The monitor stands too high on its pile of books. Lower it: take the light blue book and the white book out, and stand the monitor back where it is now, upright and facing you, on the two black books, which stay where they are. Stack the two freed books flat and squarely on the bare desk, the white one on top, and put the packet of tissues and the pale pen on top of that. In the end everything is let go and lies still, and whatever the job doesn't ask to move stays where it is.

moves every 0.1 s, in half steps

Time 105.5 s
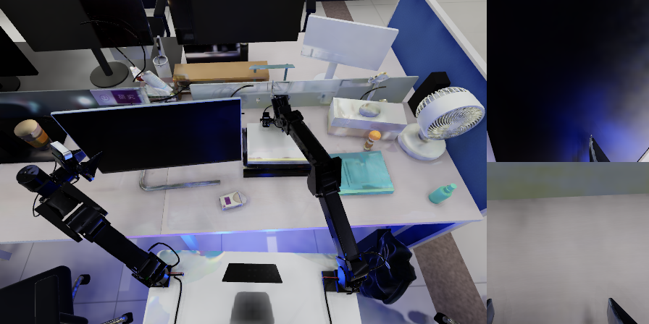C559 R536727441502573568600499498072 L373687375559503581581498441047

R504592437459494494500 L507510501497502495490
R502588423454494494500 L506510502497502495490
R500586409448494495500 L506510502497502495490
R499582398444494494500 L507510501497502495490
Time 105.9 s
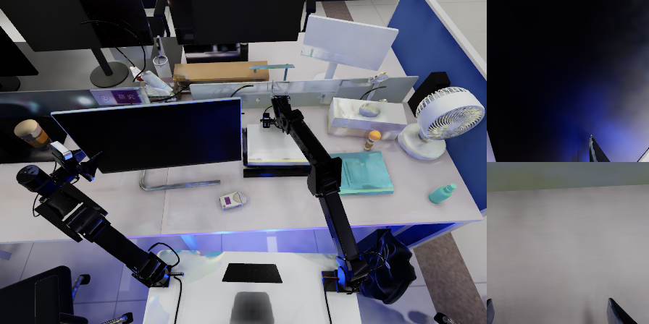C559 R536728439503577564600498498072 L373687375559503581581498441047

R497576394442494496500 L507510501497502495490
R495572392444494497500 L506512502497502495490
R495568392447492497500 L506510502497502495490
R494568394454492497500 L507510501497502495490
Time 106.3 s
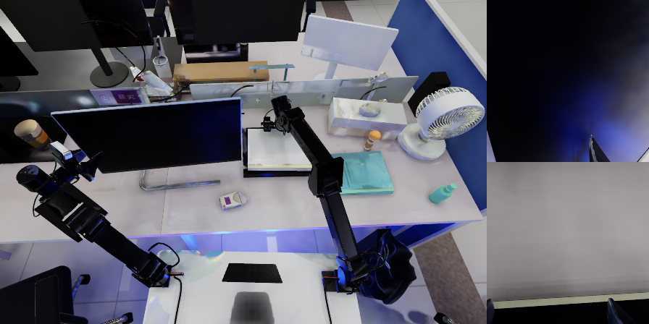C559 R537728432503583556600498497072 L373687375559503581581498441047

R494566394461492498500 L506510502497502495490
R495564397464492497500 L506510502497502495490
R492564400467492497500 L507510501497502495490
R495564399467492497500 L507510501497502495490
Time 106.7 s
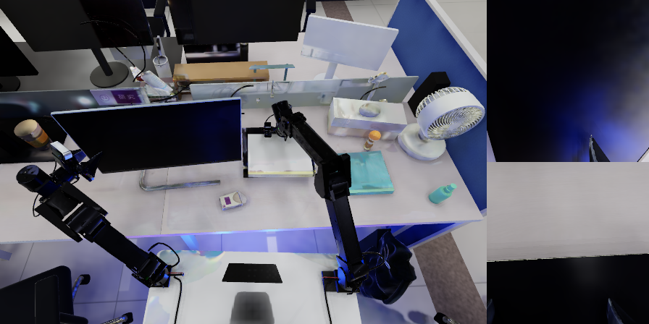C559 R537728423503584554600498497071 L373687375559503581581498441047

R495566397467492497500 L506510502497502495490
R495566397465492496500 L506510502497502495490
R495564397465492496500 L506512502497502495490
R494554419471494498500 L507510501497502495490
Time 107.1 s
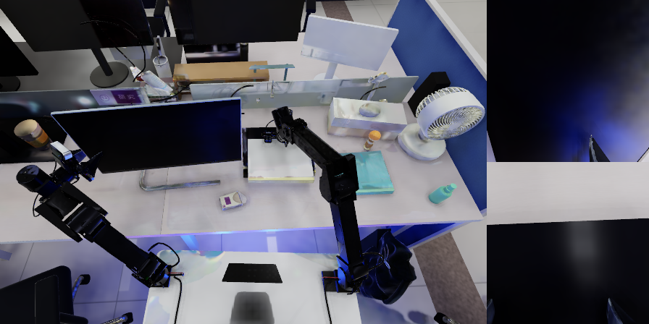C559 R537727417503584555600498497071 L373687375559503581581498441047

R493544444476494499500 L507510501497502495490
R493534464482494501500 L506512502497502495490
R493524474486496502500 L506510502497502495490
R492516481490496503500 L506510502497502495490
R491510488495496503500 L506510502497502495490
R493492487493496502500 L507510501497502495490
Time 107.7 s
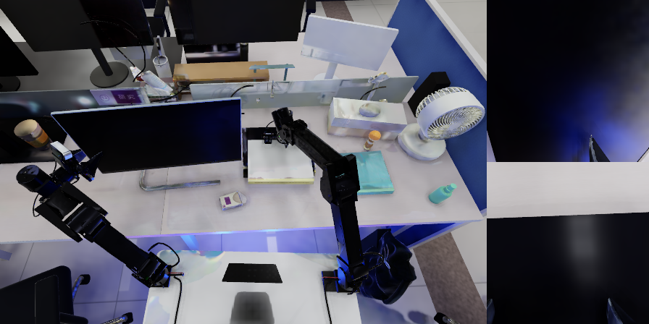C559 R536727416503584554600498498071 L373687375559503581581498441047

R493474489493496502500 L507512501497502495490
R493452489493496502500 L506510502497502495490
R497438495 L506510502497502495490
R501460493 L506510502497502495490
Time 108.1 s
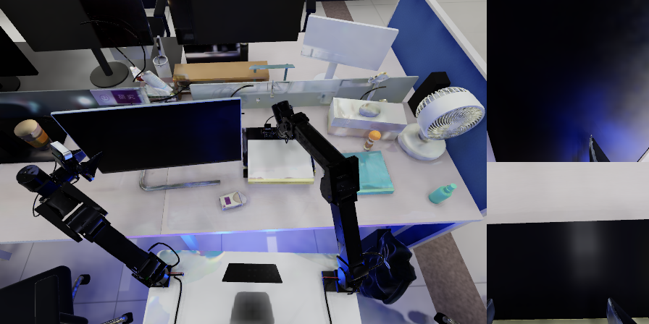C559 R535719415502585553600499499071 L373687375559503581581498441047

R499482492 L507510501497502495490
R499496492 L506510502497502495490
R498496496 L506512502497504495490
R498496496 L506510502497502495490
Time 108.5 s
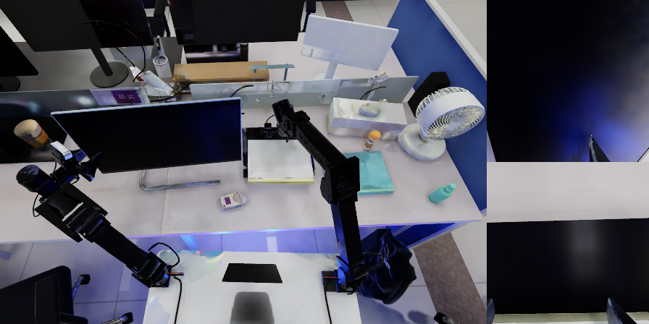C559 R536719415502586552600499499071 L373687375559503581581498441047

R498494496 L507510501497502495490
R500496497 L507510501497502495490
R501496498 L506510502497502495490
L506510502497502495490
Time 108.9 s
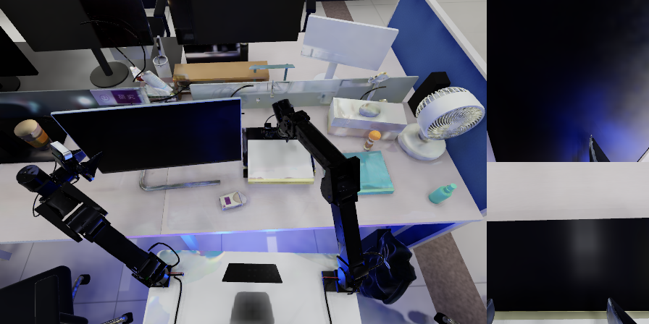C559 R535718415501586551600499500071 L373687375559503581581498441047

L506510502497502495490
L506510502497502495490
L506510502497502495490
L506510502497502495490
R501494486504506508500 L506510502497502495490
R501488473508512516500 L507510501497502495490
R500474464515520527500 L507510501497502495490
R500470462520524533500 L506510502497502495490
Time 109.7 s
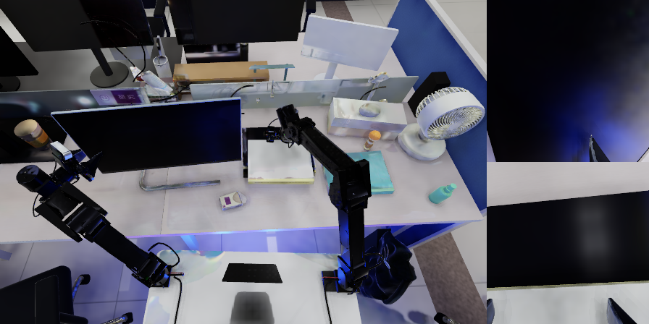C559 R537716407497584555599509492071 L373687375559503581581498441047

R496470459520526536506 L506510502497502495490
R494470459520524536506 L506510502497502495490
R495470458520524536506 L506510502497502495490
R496468456520526536500 L506510502497502495490
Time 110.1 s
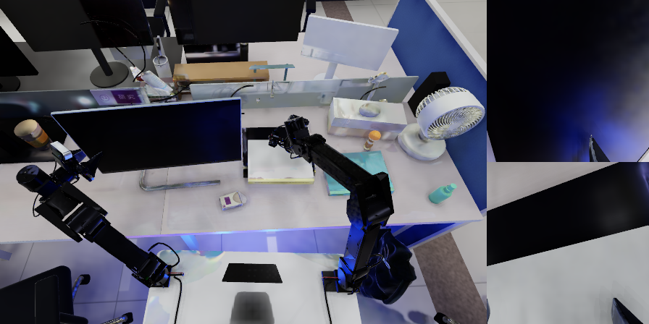C559 R537711397489576564593530480078 L373687375559503581581498441047

R498470458522526537505 L507510501497502495490
R498470458520526536500 L506512502497502495490
R499472459520526536505 L506510502497502495490
R498474460520528536500 L507510501497504495490
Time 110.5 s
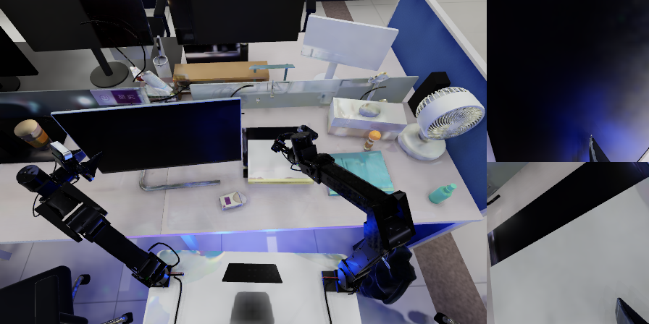C559 R537707387484565574581552471084 L373687375559503581581498441047

R498482463520528536500 L506510502497502495490
R498484463518528535500 L507510501497502495490
R496490456518528535500 L506510502497502495490
R493494451520526536500 L506510502497502495490
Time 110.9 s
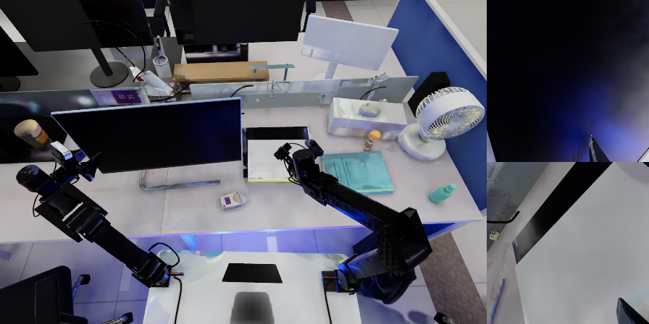C559 R537705379484555582566568467084 L373687375559503581581498441047

R491504450520528536500 L507510501497502495490
R490508451520528536500 L506510502497502495490
R488514450520528536500 L506510502497504495490
R490516451519528538500 L506510502497502495490
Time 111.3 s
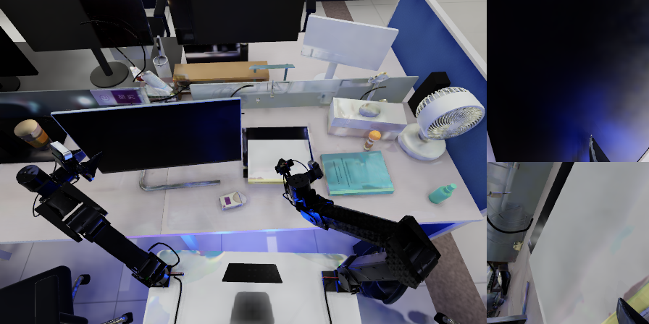C559 R534709366487542590542584467084 L373687375559503581581498441047

R490516454520528539500 L507510501497502495490
R491514460520528536500 L507510501497502495490
R496508476513522525500 L506510502497502495490
R500510484511518521500 L506510502497502495490
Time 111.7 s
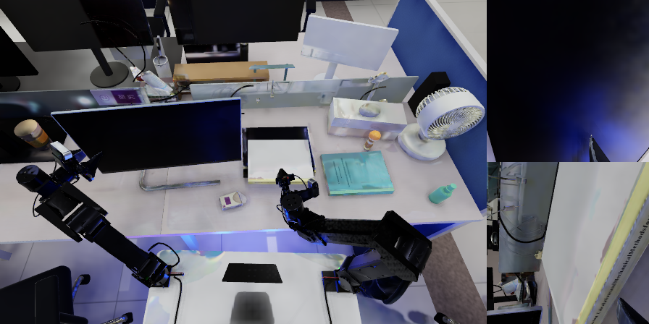C559 R532712359491532594524593471084 L373687375559503581581498441047

R500520484511516521500 L506510502497502495490
R498520486509514517500 L507510501497502495490
R501514496509514515500 L507510501497502495490
R503514500507512513500 L506510502497502495490
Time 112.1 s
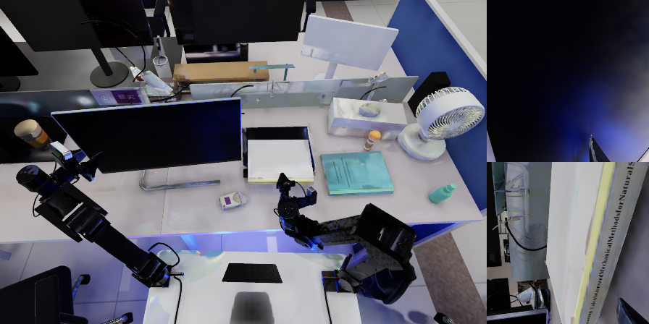C559 R531715357496526597511596475085 L373687375559503581581498441047

R503518500505510509500 L506512502497504495490
R503514500505508509500 L506512502497502495490
R503514500505508509500 L507510501497502495490
R503516500505508509500 L506510502497502495490
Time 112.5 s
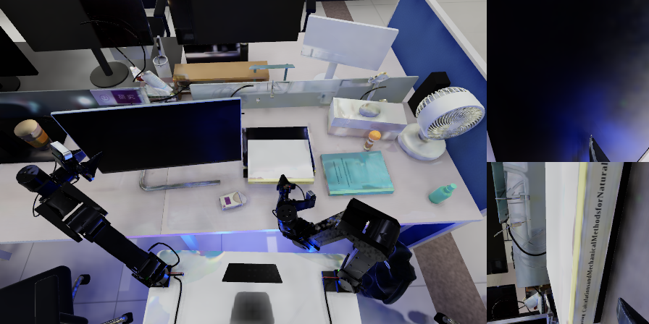C559 R531718357499523597505597477085 L373687375559503581581498441047

R503516500505508509500 L506510502497504495490
R504510501503506505500 L506510502497502495490
R504504501 L507510501497502495490
R503502500 L507510501497502495490
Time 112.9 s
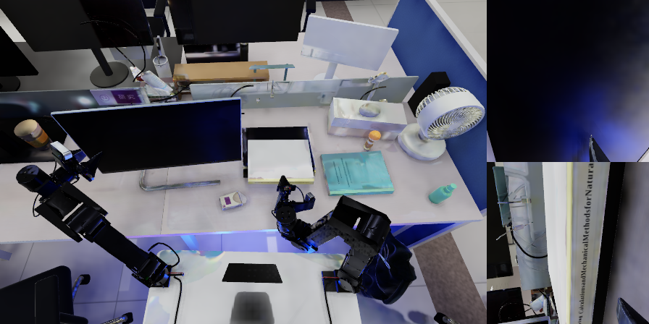C559 R531719357500521598501598479085 L373687375559503581581498441047

R504504498 L506510502497502495490
R503504500 L506512502497502495490
R503504500 L507510501497502495490
L507510501497502495490
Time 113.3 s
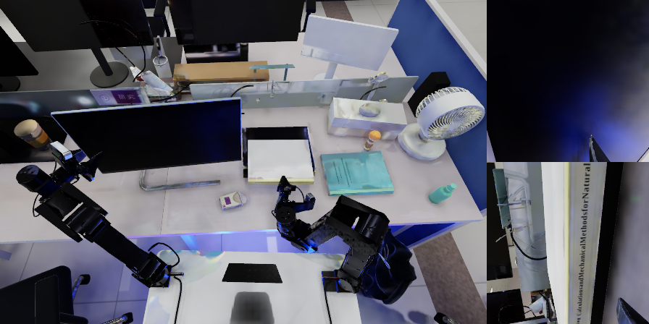C559 R532720357501521598501598479085 L373687375559503581581498441047

L506510502497502495490
L506510502497502495490
L507510501497502495490
L507510501497504495490
L506510502497502495490
L507510501497502495490
R499504517 L506510502497502495490
R500510533 L506510502497502495490
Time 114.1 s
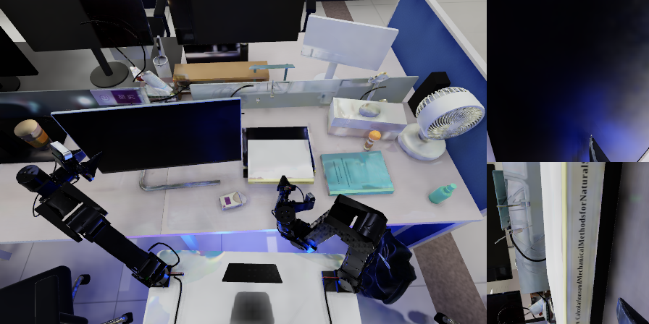C559 R532720358502521598501598479085 L373687375559503581581498441047

R499512547 L507512501497502495490
R495512552 L506510502497502495490
R495510555 L506510502497502495490
R494510553 L506510502497502495490
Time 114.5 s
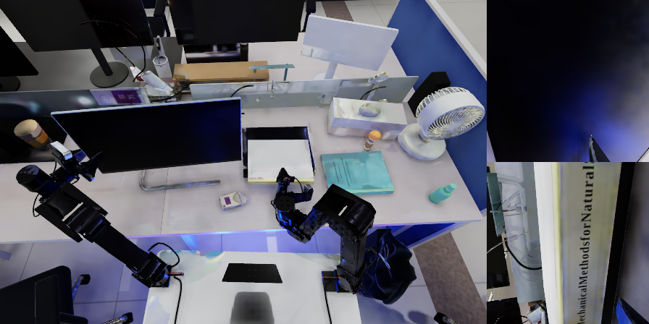C559 R533723368502522598501598478085 L373687375559503581581498441047

R494508553 L507510501497502495490
R493508551 L506510502497502495490
R495504532500496500460 L506510502497502495490
R496502512500496500460 L506510502497502495490
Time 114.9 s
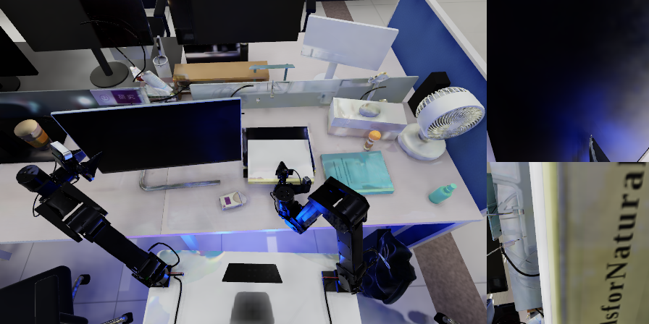C559 R533725376502522598500598478062 L373687375559503581581498441047

R494500501500496500460 L507510501497502495490
R494498501500498500460 L507512501497502495490
R496496502500498500460 L506510502497502495490
R496496502500498500474 L506510502497502495490
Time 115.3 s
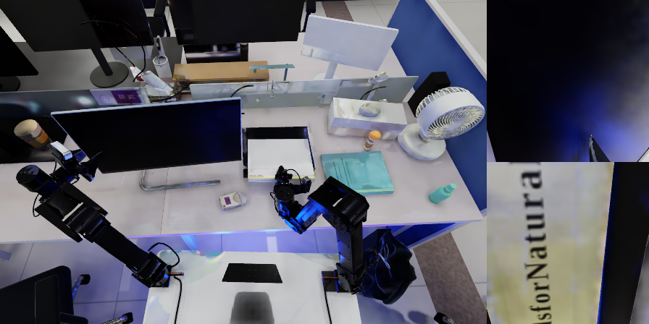C559 R533725376502522598500598478026 L373687375559503581581498441047

R497500500498498499475 L506510502497502495490
R497500500498498499475 L507510501497502495490
L506512502497502495490
R497482498506498499490 L506510502497502495490
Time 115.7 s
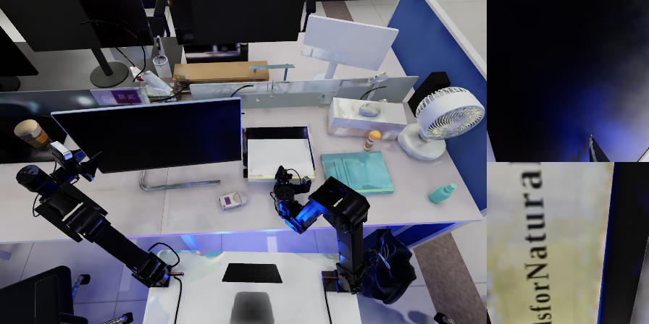C559 R533725376502522598500598478026 L373687375559503581581498441047

R497466495511498499490 L507510501497502495490
R496446492517498498490 L507510501497502495490
R496430492523500500490 L506510502497502495490
R498420493528500504490 L506510502497502495490
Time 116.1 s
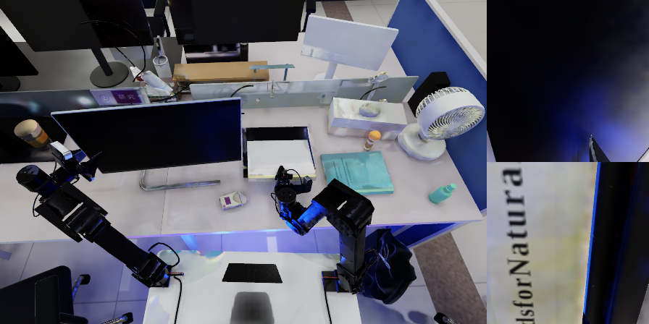C559 R532721374501519598504598481024 L373687375559503581581498441047

R499418494529502505477 L506510502497502495490
R498428499525504510477 L507510501497502495490
R499436504522506514477 L507510501497502495490
R502442507521506519490 L506510502497504495490
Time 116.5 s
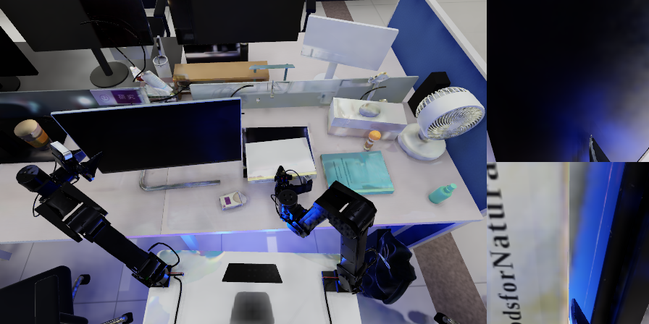C559 R532718373499516599510598484023 L373687375559503581581498441047

R504444508521506519490 L506510502497502495490
R504444508521506519490 L507510501497502495490
R504444508521506519490 L507510501497502495490
R505446507519506518490 L506510502497502495490
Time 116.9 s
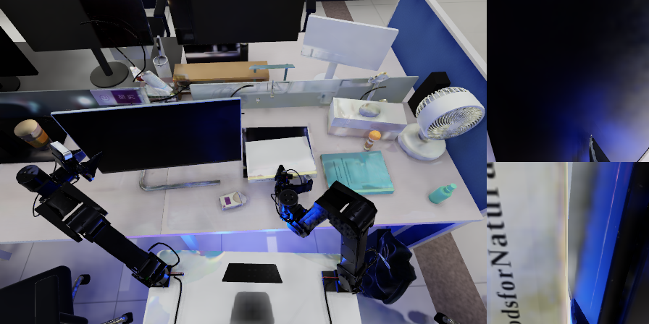C559 R532716373500513599508599487023 L373687375559503581581498441047

R503456505516506515490 L506512502497502495490
R501468506511502511490 L507510501497502495490
R498484503507500508490 L506510502497502495490
R494492501 L506510502497502495490
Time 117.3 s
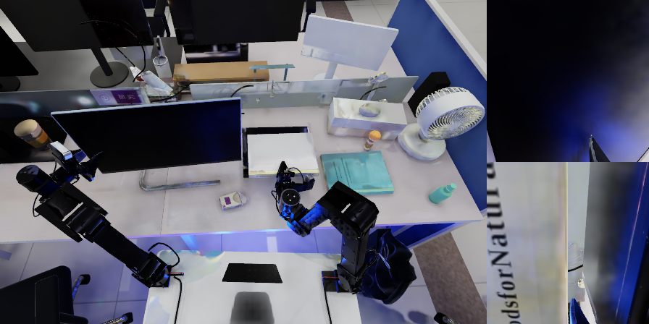C559 R533711374502507600502600493023 L373687375559503581581498441047

R496498499 L507510501497502495490
R496500499 L506510502497502495490
L506512502497502495490
L506510502497502495490
